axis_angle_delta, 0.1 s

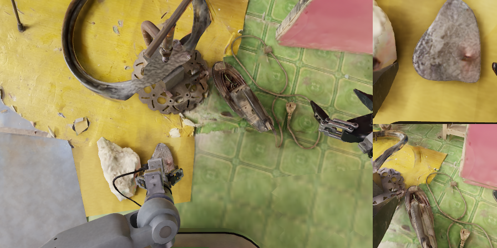R 415 -336 374, 77 21 -60, 26 -97 0, 101. L 238 65 49, 33 7 -94, 17 -98 -1, 101. Camera 298 3 909, 10 -3 -99, 0 -100 3

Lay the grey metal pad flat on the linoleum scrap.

left position: -0.4 -0.3 0.0; rotation: -0.71 0.35 -0.62 0.4; gripper: 10.1
